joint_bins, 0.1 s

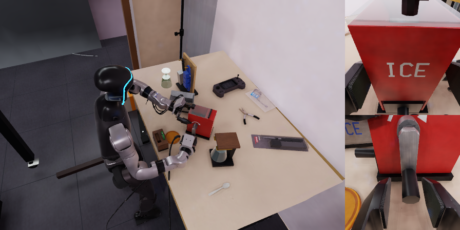R joints -19 -23 -2 10 14 7 48, 340 -104 46, 66 72 -21, 74 -68 -1, 38. L joints -61 43 -64 1 -64 1 13, 375 -22 112, 71 -68 -21, -69 -72 0, 81. Camera 29 -636 965, 23 60 -77, 93 -36 0

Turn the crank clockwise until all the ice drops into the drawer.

128 128 128 129 128 128 128 120 128 128 128 128 128 128 129 255
